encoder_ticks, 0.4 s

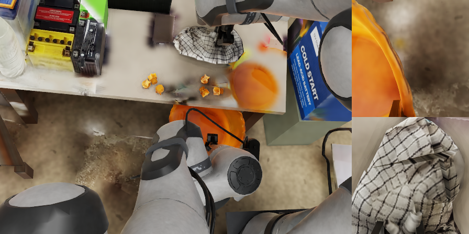R joints 21 19 -11 -129 6 147 -84, 534 -258 407, 0 0 -100, 100 -2 0, 32. L joints -106 50 32 -114 -14 162 22, 235 -223 285, 34 -2 -94, -94 7 -34, 5. Camera -3 1 1234, 34 -15 -93, -5 -99 14
2289,2264,1922,585,2117,3715,1093,32,838,2621,2411,749,1886,3893,2295,5

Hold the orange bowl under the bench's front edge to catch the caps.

2289,2263,1922,584,2117,3715,1093,0,838,2627,2412,755,1884,3893,2295,0
